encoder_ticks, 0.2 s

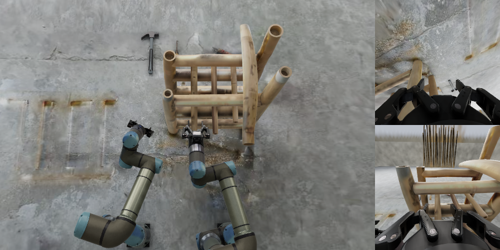R joints 104 -100 109 -163 -103 187, 553 -60 514, 91 0 -42, 0 -100 0, 65. L joints 72 -92 109 -141 -86 12, 607 238 307, 53 -8 -84, 41 89 17, 88. Camera 2 3 2158, 31 -1 -95, 0 -100 1
3234,905,3283,197,879,4171,65,2866,1004,3294,447,1073,2179,88

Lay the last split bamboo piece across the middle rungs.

done
